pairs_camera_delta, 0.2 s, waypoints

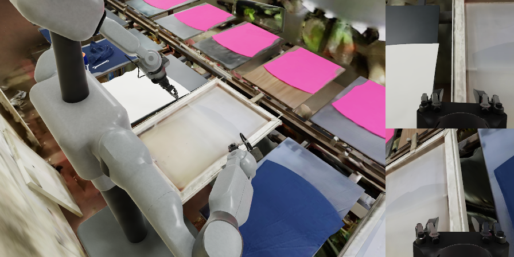R 197 111 1103, 13 -4 99, 53 85 -4, 65. L -99 -174 1339, 31 40 86, 65 57 -50, 61. Camera 997, 1 -66 -75

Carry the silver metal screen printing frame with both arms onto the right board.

R: position x=-1 y=-10 z=-15 rotation rx=+1.4 ry=+1.8 rz=-0.2 grip=+1 | L: position x=+3 y=-11 z=-16 rotation rx=+0.1 ry=+0.8 rz=-0.2 grip=+1
